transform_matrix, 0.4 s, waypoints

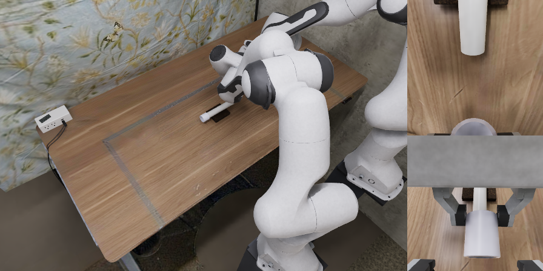R 578 -161 128, -3 50 -87, 100 2 -2, 60. L 582 -108 108, 0 -50 -86, 100 0 0, 33. Camera -57 622 1035, 45 -37 -81, -63 -78 0
right matrix: -0.005 1.000 -0.025 0.578 0.868 0.017 0.496 -0.161 0.496 -0.019 -0.868 0.128; gripper: 0.060
left matrix: -0.003 1.000 -0.003 0.582 0.864 0.001 -0.503 -0.108 -0.503 -0.004 -0.864 0.108; gripper: 0.033

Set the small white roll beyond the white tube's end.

right matrix: -0.008 1.000 -0.001 0.582 0.866 0.008 0.500 -0.144 0.500 0.003 -0.866 0.102
left matrix: -0.001 1.000 -0.004 0.581 0.865 -0.001 -0.502 -0.106 -0.502 -0.004 -0.865 0.108; gripper: 0.000
